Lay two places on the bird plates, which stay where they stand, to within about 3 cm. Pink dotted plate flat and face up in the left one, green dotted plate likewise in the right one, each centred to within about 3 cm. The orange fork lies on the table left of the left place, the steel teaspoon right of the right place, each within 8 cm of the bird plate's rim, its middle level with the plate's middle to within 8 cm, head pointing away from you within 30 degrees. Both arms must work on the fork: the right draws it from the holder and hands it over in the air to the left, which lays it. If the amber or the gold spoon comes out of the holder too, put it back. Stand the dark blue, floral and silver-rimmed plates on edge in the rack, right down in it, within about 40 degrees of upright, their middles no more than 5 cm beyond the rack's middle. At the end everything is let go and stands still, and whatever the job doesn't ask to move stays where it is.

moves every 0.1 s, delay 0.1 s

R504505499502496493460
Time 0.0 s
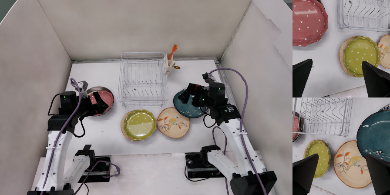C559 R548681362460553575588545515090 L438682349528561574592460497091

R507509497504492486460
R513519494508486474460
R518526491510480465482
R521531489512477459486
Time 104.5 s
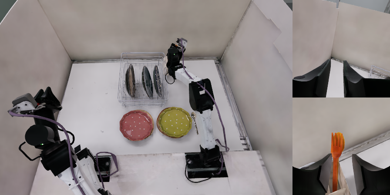C559 R547694461529513595592522468039 L405621334464470588593480531022

R497473504509500501500
R498481502506500501500
R500490501503500501500
R501496500
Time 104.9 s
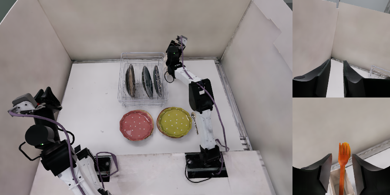C559 R545688463529506595592525470039 L405621334464470588593480531022

R501497499
R501498499
R501498499
R501498499
R501498499
hold
R501498499
R501498499
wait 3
R500495502501500500511
R501492504503500501512
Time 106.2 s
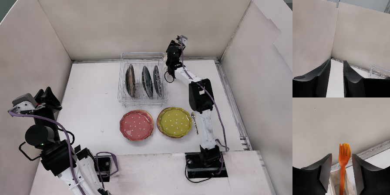C559 R545688463529506595592525470040 L405621334464470588593480531022

R503494509503501501509
R505497514504501501500
R507501519504502501500
R510514524503503501500
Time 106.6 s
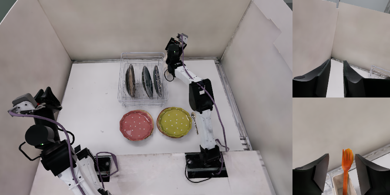C559 R545681464529502596592528471050 L405621334464470588593480531022

R511528526501503500500
R511535525499503500500
R509537519498502499500
R506534514497502499500
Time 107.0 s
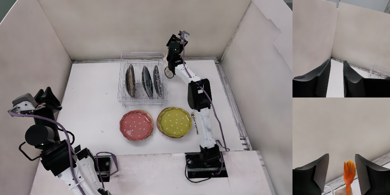C559 R548681470532498595591530470050 L405621334464470588593480531022

R504529509497501499500
R503525507
R503525506497501499500
R503525505497501499500
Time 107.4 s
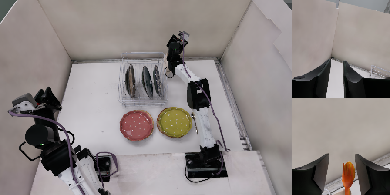C559 R548683471532498595590530470050 L405621334464470588593480531022

R503525506497501499500
R503525506497501499500
R503523505497501499500
R503517503
R502505501
